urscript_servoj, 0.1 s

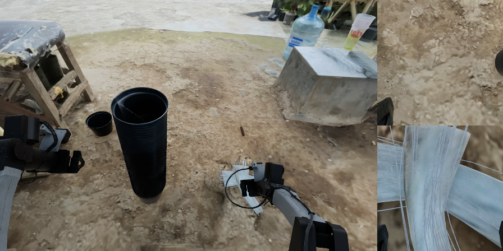R joints -11 82 40 -15 -10 -15, 334 -348 71, 56 6 -83, 12 -99 0, 98. L joints 12 76 98 -83 6 11, 278 352 322, 49 0 -87, -1 -100 -1, 98. Camera -73 -35 861, 70 -2 -71, -1 -100 3
servoj([-0.1980, 1.4251, 0.6961, -0.2688, -0.1677, -0.2634]) # right
rq_move(0) # right
servoj([0.2064, 1.3324, 1.7124, -1.4420, 0.1018, 0.1915]) # left
rq_move(0) # left

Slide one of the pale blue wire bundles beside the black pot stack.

servoj([-0.1938, 1.4305, 0.6933, -0.2632, -0.1769, -0.2693]) # right
